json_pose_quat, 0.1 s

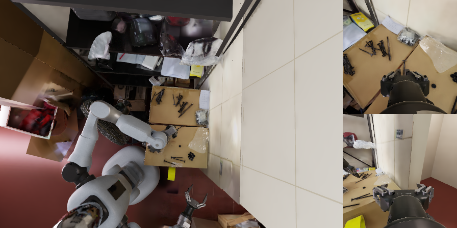R 420 -342 179, 92 27 -29, 28 -96 0, 102. L 563 42 82, 45 -5 -89, -11 -99 1, 15. Camera 497 26 1415, 8 9 -99, 75 -66 0
{"right": {"position": [0.420, -0.342, 0.179], "rotation": [0.084, -0.794, -0.111, -0.591], "gripper": 0.102}, "left": {"position": [0.563, 0.042, 0.082], "rotation": [0.015, 0.971, -0.051, 0.235], "gripper": 0.015}}

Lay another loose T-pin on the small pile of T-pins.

{"left": {"position": [0.558, 0.039, 0.077], "rotation": [0.016, 0.970, -0.068, 0.231], "gripper": 0.016}}
